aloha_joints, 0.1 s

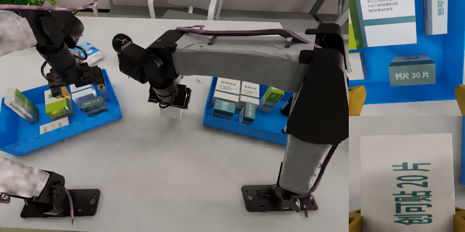R joints 59 112 97 -67 26 71, 271 -4 132, 43 -12 -89, -25 -97 1, 64. L joints -10 87 73 -64 -8 -31, 307 278 145, 23 10 -97, 37 -93 0, 90. Camera -82 -1 540, 58 -2 -82, -2 -100 1
[-0.174, 1.518, 1.278, -1.116, -0.134, -0.540, 0.95, 1.023, 1.957, 1.697, -1.171, 0.448, 1.240, 0.68]

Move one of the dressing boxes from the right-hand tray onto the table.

[-0.191, 1.546, 1.262, -1.096, -0.151, -0.599, 0.95, 1.038, 2.026, 1.748, -1.157, 0.478, 1.263, 0.24]
